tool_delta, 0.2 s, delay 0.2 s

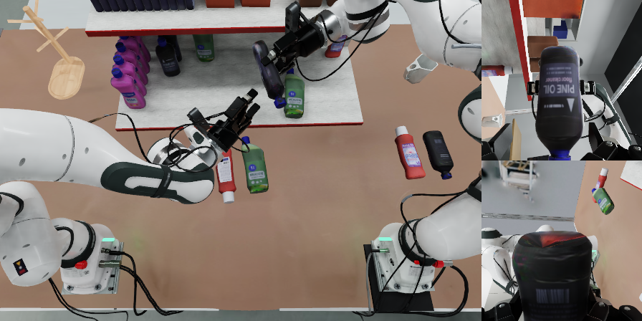R 64 651 524, -82 20 -53, 13 98 16, 70. L 43 675 448, 67 -20 72, -12 -98 -16, 88. Camera 1044, 0 93 36, 100 0 0

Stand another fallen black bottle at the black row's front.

R504504502500500500460 L500503499499500500501
